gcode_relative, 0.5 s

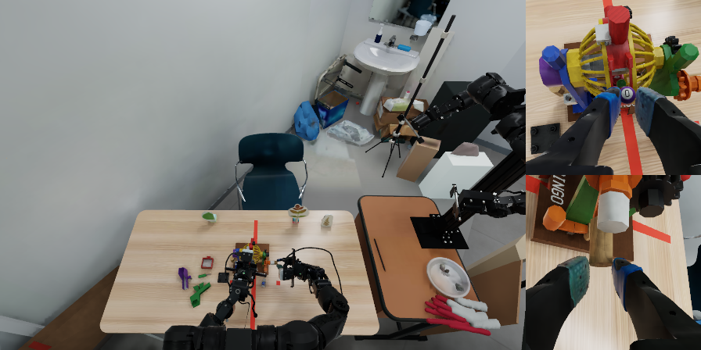R 350 -128 97, 45 74 -50, 76 -4 64, 15. L 327 -3 187, 75 -13 -65, -18 -98 -1, 11. Camera -68 -62 1273, 62 0 -78, -1 -100 -1

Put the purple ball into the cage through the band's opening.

T1 G91 G1 X0.0 Y0.0 Z0.0 A0.0 B0.0 C0.0 S0.0
T2 G91 G1 X4.0 Y0.8 Z-7.1 A-0.1 B-0.2 C0.0 S0.0
